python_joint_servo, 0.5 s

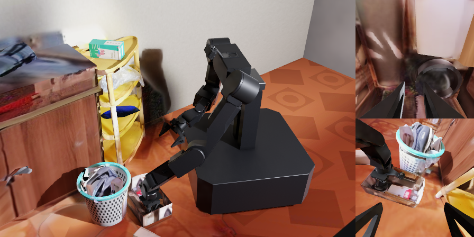R joints -1 20 58 -111 7 -22 41, 422 5 315, 78 40 -49, 56 -79 25, 90. L joints 34 -7 -24 21 -28 -46 -30, 533 212 37, 1 0 -100, -92 -39 -1, 26. Torso joints 319. Base. Camera 610 1584 1538, -13 -82 -56, -99 15 0
right.servo_j([-0.009, 0.345, 1.004, -1.934, 0.118, -0.387, 0.718])
right.gripper.move(0.090)
left.servo_j([0.591, -0.128, -0.426, 0.375, -0.483, -0.806, -0.515])
left.gripper.move(0.026)
torso.move(0.319)
base.move(0.000, 0.000, 0.000)

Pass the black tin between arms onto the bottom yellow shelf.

right.gripper.move(0.092)
left.servo_j([0.676, -0.083, -0.482, 0.155, -0.542, -0.743, -0.368])
left.gripper.move(0.027)
base.move(0.000, 0.000, 0.001)
